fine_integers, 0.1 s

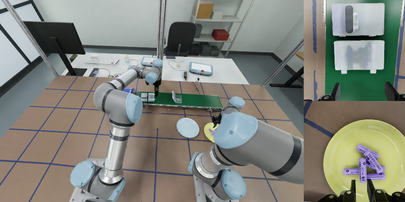R 386 -450 85, 0 1 -100, -85 -52 0, 21. L 679 24 135, 0 0 -100, 100 6 0, 72. Camera -115 29 936, 66 3 -75, 6 -100 2
38641,-44957,8476,-27351,15327,35,2062,67921,2417,13522,-21528,-22875,58,7168

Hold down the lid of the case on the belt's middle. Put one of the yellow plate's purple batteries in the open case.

38363,-45023,8355,-27424,15333,79,2078,67924,2416,13522,-21527,-22882,44,7175
